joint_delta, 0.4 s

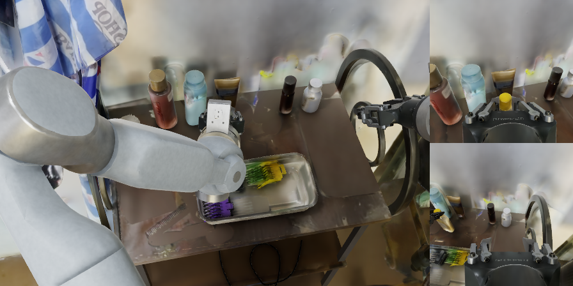R joints -96 -44 63 130 149 -9 40, 495 -167 261, 68 12 -72, 18 -98 0, 58. L joints 129 64 -60 -111 -135 -25 -35, 620 94 135, 82 -17 -54, -20 -98 0, 23. Camera -10 184 957, 55 -6 -84, -11 -99 0

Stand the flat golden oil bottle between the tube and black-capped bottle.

R500500500500500500500501 L527545462538461497464489
